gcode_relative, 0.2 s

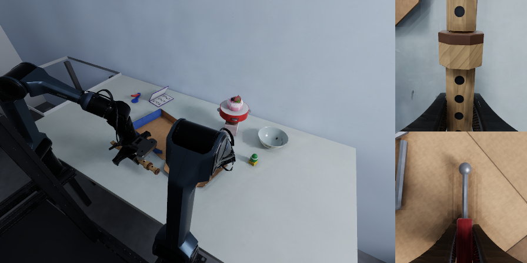R 352 -207 17, 33 32 -89, 62 -79 -6, 12. L 194 21 67, 8 -4 -100, -99 6 -8, 20. Camera -109 -429 657, 63 39 -67, 52 -85 0

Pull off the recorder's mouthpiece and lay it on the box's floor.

T1 G91 G1 X0.2 Y-0.5 Z0.0 A0.0 B0.0 C0.0 S0.0
T2 G91 G1 X0.0 Y0.0 Z0.0 A0.0 B0.0 C0.0 S6.5
